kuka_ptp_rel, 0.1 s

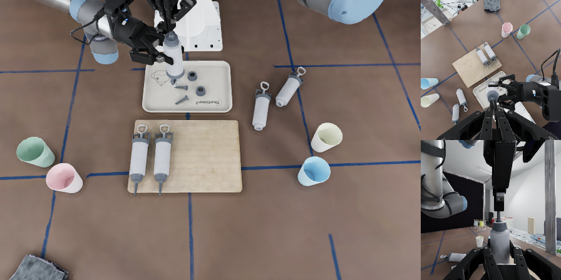R joints 12 -65 87 20 62 7, 379 -28 273, 58 81 2, 81 -58 1, 44. L joints -32 -159 -105 -49 -111 -32, 374 -32 365, 0 1 -100, -59 -81 -1, 6. Camera 861 11 809, -41 6 -91, 6 100 4

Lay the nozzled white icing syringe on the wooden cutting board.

R: GRIP(3.4)
L: PTP_REL {A1 -0.24, A2 0.19, A3 0.00, A4 -0.09, A5 -0.14, A6 0.19}
L: GRIP(0.4)
